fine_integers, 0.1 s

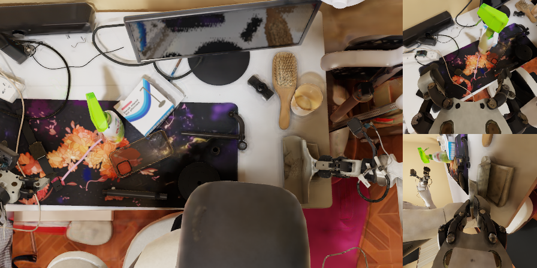R 307 -252 84, 7 89 -45, 4 -45 -89, 8. L 255 438 235, 74 -34 -58, -41 -91 1, 120. Camera 133 38 1473, 17 1 -99, 7 -100 0
30664,-25155,8421,-20367,63,-1005,814,25514,43765,23548,25629,-5426,13232,12020

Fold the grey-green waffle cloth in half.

31034,-26319,7121,-19749,257,-955,0,25514,43765,23548,25629,-5426,13232,12020
